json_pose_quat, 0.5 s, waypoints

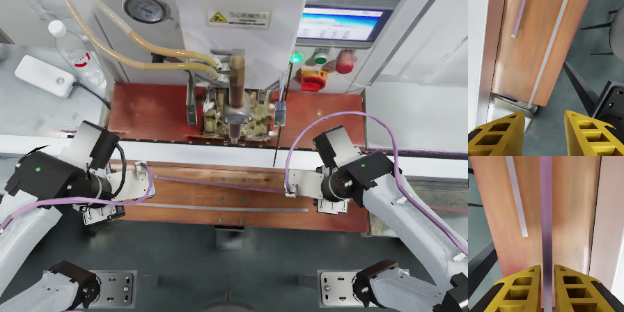R 201 -209 55, 5 11 -99, 99 -12 4, 7. L 178 224 134, 7 -8 -99, -96 -28 -4, 33. Camera 37 -8 877, 30 -1 -95, 0 -100 1
{"right": {"position": [0.201, -0.209, 0.055], "rotation": [0.023, -0.745, -0.665, -0.055], "gripper": 0.007}, "left": {"position": [0.178, 0.224, 0.134], "rotation": [0.013, 0.797, -0.602, 0.051], "gripper": 0.033}}

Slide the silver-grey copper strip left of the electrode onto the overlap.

{"right": {"position": [0.203, -0.286, 0.056], "rotation": [0.046, -0.722, -0.689, -0.056], "gripper": 0.000}, "left": {"position": [0.186, 0.182, 0.091], "rotation": [0.001, 0.737, -0.676, 0.018], "gripper": 0.032}}
